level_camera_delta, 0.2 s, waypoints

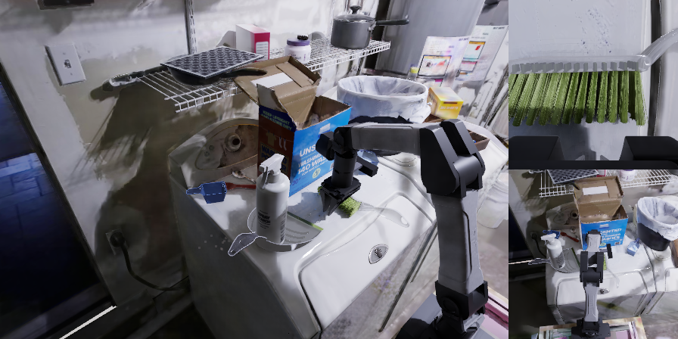R 226 589 636, 7 100 6, 58 1 -82, 17. Camera 610, 1 57 82, 100 -1 0

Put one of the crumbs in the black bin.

R487494502497494504501
